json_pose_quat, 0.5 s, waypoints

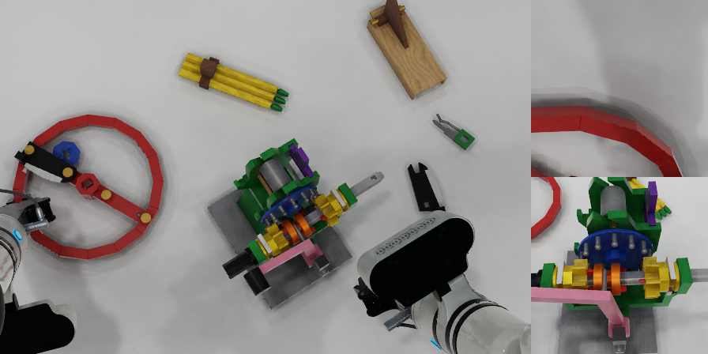R 288 -70 87, 44 24 -87, 46 -89 -1, 16. L 414 326 20, 49 8 -87, -15 99 0, 12. Camera 165 64 935, 27 -3 -96, -11 -99 0
{"right": {"position": [0.288, -0.070, 0.087], "rotation": [0.065, -0.940, -0.225, -0.249], "gripper": 0.016}, "left": {"position": [0.414, 0.326, 0.020], "rotation": [0.257, -0.075, 0.963, 0.019], "gripper": 0.012}}

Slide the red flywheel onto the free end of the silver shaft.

{"right": {"position": [0.332, -0.004, 0.157], "rotation": [0.122, -0.813, -0.383, -0.421]}, "left": {"position": [0.390, 0.255, 0.091], "rotation": [0.199, -0.193, 0.955, -0.108], "gripper": 0.000}}
